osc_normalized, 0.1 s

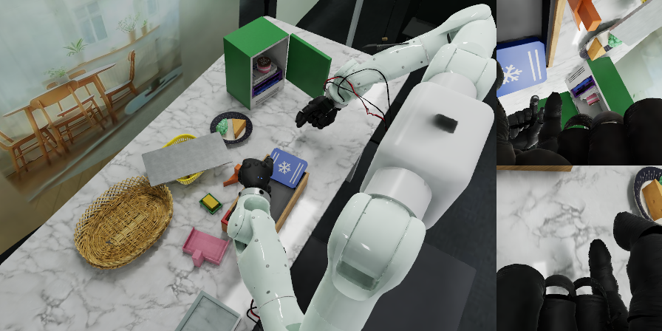R 363 -255 98, 74 62 -25, 13 24 96, 20, tips 7 -128 197, 3 -158 188, -9 -130 105, 7 -131 92, 23 -123 99. L 340 5 123, 14 -41 -90, 60 -69 41, 57, tips -43 109 208, -43 184 193, -21 130 100, -12 126 86, 11 123 92. Camera 24 545 1079, 32 -48 -82, -83 -55 0

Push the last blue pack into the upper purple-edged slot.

[-0.032, 0.056, -0.010, -0.009, 0.007, 0.122, 0.44, -0.008, 0.009, 0.005, -0.004, -0.009, 0.004, 0.000, 0.000, 0.000, 0.000, 0.000, 0.000, 0.000, 0.000, 0.000, 0.000, 0.000, 0.000, 0.000, 0.000, 0.000, -0.25, 0.000, 0.000, 0.000, 0.000, 0.000, 0.000, 0.000, 0.000, 0.000, 0.000, 0.000, 0.000, 0.000, 0.000, 0.000]
